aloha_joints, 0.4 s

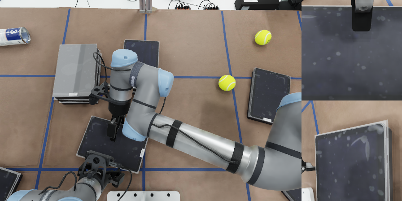R joints 28 -27 57 -85 146 -8, 340 101 49, -56 15 -82, 78 -23 -58, 88. L joints 1 -106 -112 -104 -66 -74, 219 133 20, 38 -11 -92, -28 -96 0, 88. Camera 195 -15 793, 35 -2 -94, -1 -100 2
[0.015, -1.855, -1.957, -1.820, -1.157, -1.287, 1.00, 0.497, -0.475, 0.991, -1.476, 2.546, -0.141, 1.00]

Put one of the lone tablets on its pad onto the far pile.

[0.012, -1.848, -2.031, -1.757, -1.149, -1.287, 1.00, 0.504, -0.482, 1.067, -1.559, 2.559, -0.161, 1.00]
